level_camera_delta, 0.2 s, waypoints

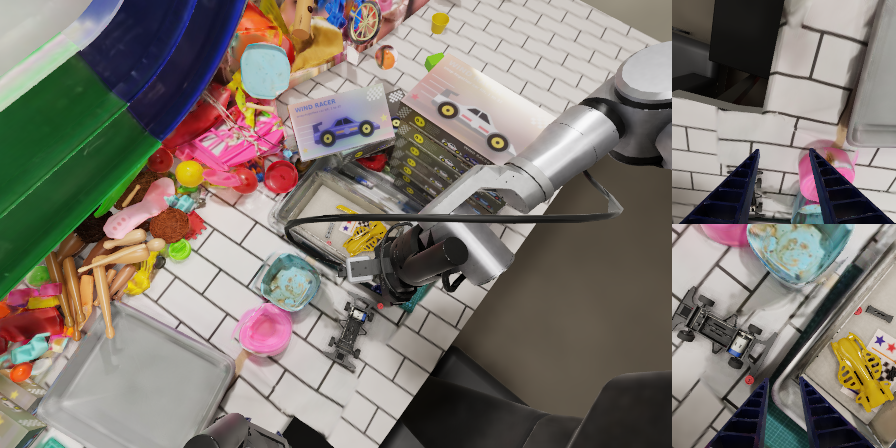R 81 686 127, -37 93 -6, -14 1 99, 32. L -121 644 -135, -1 100 -2, -93 -1 37, 51. Camera 771, 1 94 34, 100 -1 0

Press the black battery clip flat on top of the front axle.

R485499529501498500501 L500500500500500500501
